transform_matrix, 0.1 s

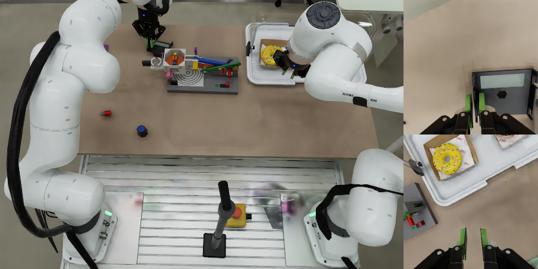R 403 -242 201, 26 -5 -96, -46 -88 -8, 25. L 666 254 27, -24 7 -97, -28 -96 0, 14. Camera -208 25 1051, 42 1 -91, 2 -100 0
right matrix: 0.850 -0.459 0.258 0.403 -0.463 -0.885 -0.050 -0.242 0.251 -0.077 -0.965 0.201; gripper: 0.025
left matrix: 0.931 -0.279 -0.236 0.666 -0.270 -0.960 0.069 0.254 -0.246 -0.001 -0.969 0.027; gripper: 0.014

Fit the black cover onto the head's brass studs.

left matrix: 0.932 -0.277 -0.235 0.666 -0.268 -0.961 0.070 0.254 -0.245 -0.002 -0.969 0.027; gripper: 0.000
